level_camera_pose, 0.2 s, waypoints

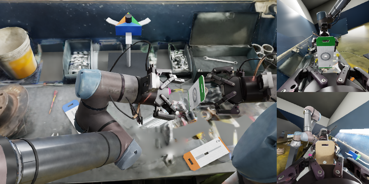R 197 538 399, -99 17 3, -3 -34 94, 70. L 157 578 410, 90 39 17, 3 34 -94, 88. Camera 847, 3 81 59, 100 -3 0
R549635350401517503497466594070 L539644352590539517503534406088

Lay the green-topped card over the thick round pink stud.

R549635350401517504498466594060 L542645353591539517503534406088
